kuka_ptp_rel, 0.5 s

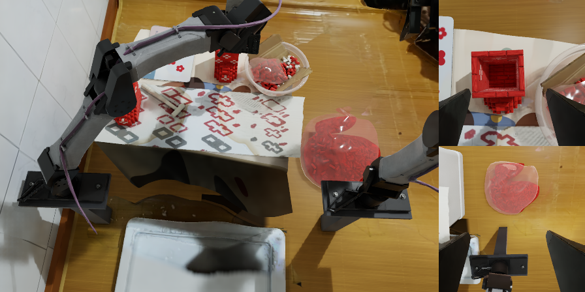R joints -10 86 111 -86 -5 -9, 281 -442 305, 48 -1 -88, 0 -100 1, 87. L joints -56 139 135 -49 -39 -39, 396 -31 134, 78 -3 -63, -6 -100 -2, 86. Camera -252 -9 868, 41 1 -91, 3 -100 1

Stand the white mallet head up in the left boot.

L: PTP_REL {A1 4.56, A2 -15.66, A3 -23.52, A4 9.77, A5 3.78, A6 5.40}
L: GRIP(87.0)
